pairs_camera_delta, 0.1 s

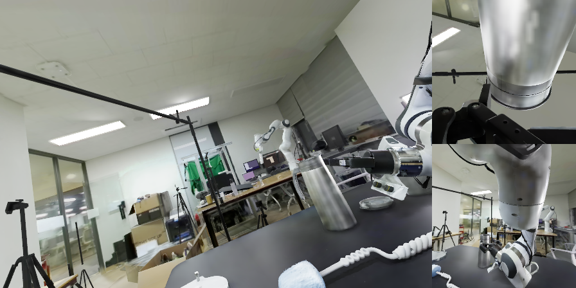R 369 62 579, -93 5 36, -36 -7 -93, 89. Camera 263, -34 -92 21

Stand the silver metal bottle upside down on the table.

position x=-17 y=+14 z=+15 rotation rx=-0.4 ry=+1.6 rz=-0.7 grip=-1
